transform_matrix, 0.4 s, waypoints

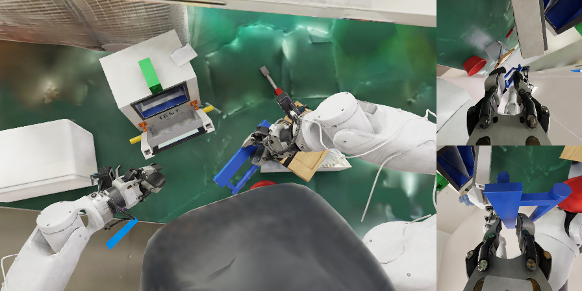R 299 -133 259, 20 65 -74, -74 -40 -55, 31. L 331 100 213, 28 -86 -43, 70 -11 70, 15. Camera 179 -8 1038, 19 -7 -98, -34 -94 0
right matrix: 0.648 -0.736 0.195 0.299 -0.650 -0.400 0.647 -0.133 -0.398 -0.546 -0.737 0.259; gripper: 0.031
left matrix: 0.650 0.705 0.283 0.331 0.498 -0.114 -0.860 0.100 -0.574 0.700 -0.425 0.213; gripper: 0.015

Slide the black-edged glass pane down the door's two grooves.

right matrix: 0.477 -0.818 0.322 0.331 -0.776 -0.220 0.591 -0.057 -0.412 -0.532 -0.740 0.262; gripper: 0.000
left matrix: 0.808 0.508 0.300 0.305 0.511 -0.348 -0.786 0.140 -0.295 0.788 -0.541 0.196; gripper: 0.016
